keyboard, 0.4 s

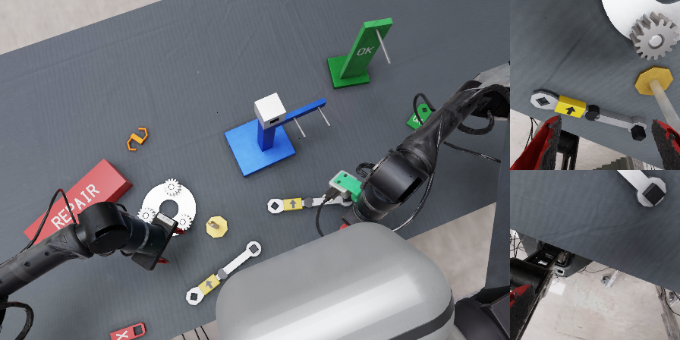R 221 754 66, 4 99 -16, 72 9 69, 98. L -178 803 13, 29 95 -10, 47 -5 88, 62. Camera 919, 0 97 22, 100 0 0

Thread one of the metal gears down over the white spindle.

L> a19 f31 w47 k4 q20 l4 x1
